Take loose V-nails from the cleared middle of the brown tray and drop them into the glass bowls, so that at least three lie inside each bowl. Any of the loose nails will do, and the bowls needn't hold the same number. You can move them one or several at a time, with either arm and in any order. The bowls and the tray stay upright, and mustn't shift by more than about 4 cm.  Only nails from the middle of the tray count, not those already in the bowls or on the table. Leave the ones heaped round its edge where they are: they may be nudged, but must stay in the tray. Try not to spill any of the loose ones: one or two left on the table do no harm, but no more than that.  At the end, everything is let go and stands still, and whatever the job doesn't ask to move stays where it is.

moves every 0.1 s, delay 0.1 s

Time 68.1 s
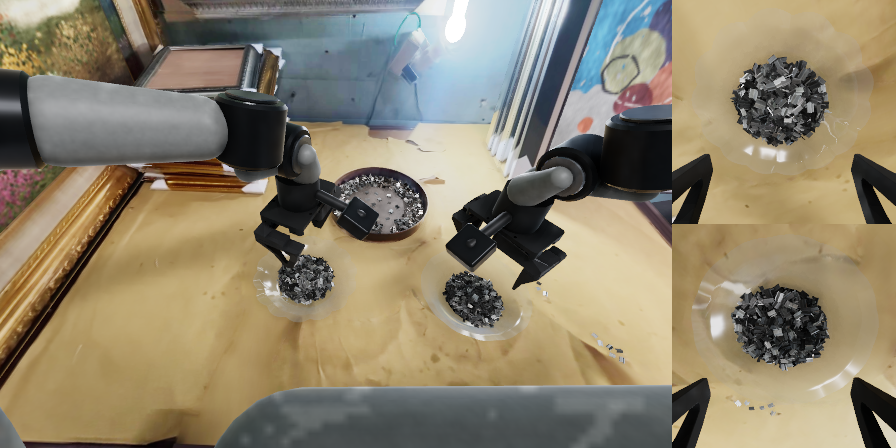C546 R556603326501600499443501582089e608512263 L485602335500600501457500410089e424518279

done
